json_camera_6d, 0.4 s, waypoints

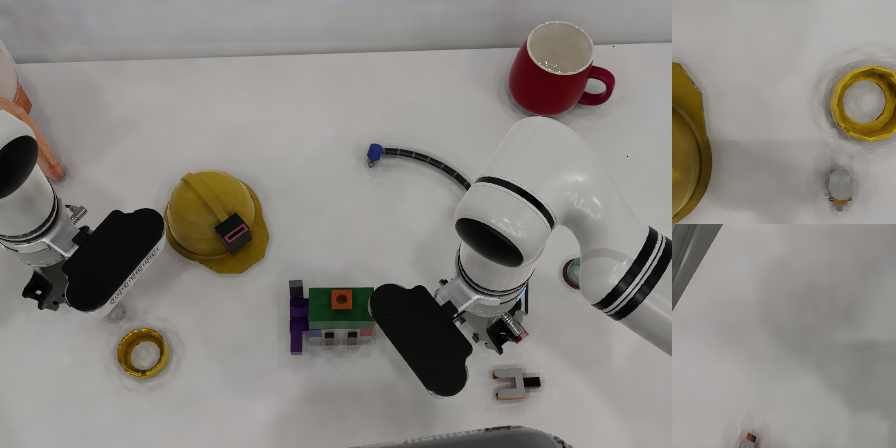R 143 103 763, 10 36 93, -58 -74 35, 18. L -273 62 776, -12 35 93, -57 74 -36, 31. Camera 775, 0 -43 -90
{"right": {"position": [0.143, 0.103, 0.763], "rotation": [-0.810, 0.570, -0.137, -0.579, -0.738, 0.347], "gripper": 0.018}, "left": {"position": [-0.273, 0.062, 0.776], "rotation": [0.816, 0.567, -0.112, -0.565, 0.744, -0.357], "gripper": 0.031}}

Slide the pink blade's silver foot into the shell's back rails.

{"right": {"position": [0.145, 0.105, 0.769], "rotation": [-0.808, 0.573, -0.134, -0.580, -0.735, 0.351], "gripper": 0.005}, "left": {"position": [-0.273, 0.062, 0.776], "rotation": [0.816, 0.567, -0.112, -0.566, 0.743, -0.357], "gripper": 0.030}}
